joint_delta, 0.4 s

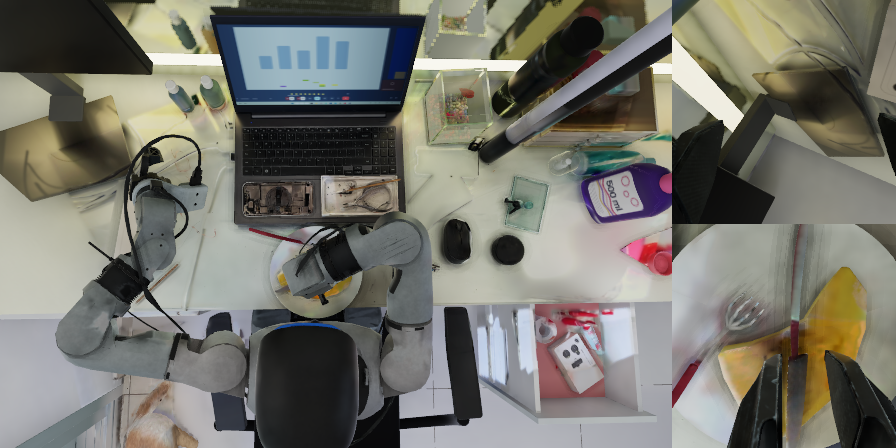R joints -118 -20 80 -24 -66 -83 8, 140 -22 60, 3 -14 -99, -92 -39 3, 21. L joints -107 96 -107 -26 17 37 -59, 327 305 118, 57 39 -72, -82 30 -49, 82. Camera 147 -5 863, 11 -5 -99, -1 -100 5

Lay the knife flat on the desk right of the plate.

R506520596497438587484501 L500500500500500500500501
